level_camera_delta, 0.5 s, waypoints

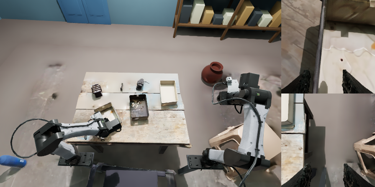R 436 679 405, -1 87 49, 100 2 -1, 39. L -269 936 373, -34 73 60, 83 -7 56, 39. Camera 990, 0 84 54, 100 0 0

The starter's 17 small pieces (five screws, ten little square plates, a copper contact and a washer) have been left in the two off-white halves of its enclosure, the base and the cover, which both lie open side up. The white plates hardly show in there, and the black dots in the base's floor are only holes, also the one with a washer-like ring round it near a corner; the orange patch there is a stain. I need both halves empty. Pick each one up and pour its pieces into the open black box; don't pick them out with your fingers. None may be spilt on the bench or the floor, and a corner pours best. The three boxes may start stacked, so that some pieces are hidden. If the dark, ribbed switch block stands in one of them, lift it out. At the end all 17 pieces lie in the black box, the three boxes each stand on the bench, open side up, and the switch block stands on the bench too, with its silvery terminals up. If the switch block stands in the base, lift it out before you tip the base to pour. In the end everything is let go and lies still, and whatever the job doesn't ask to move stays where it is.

R500500500500500500501 L488398451501503511555
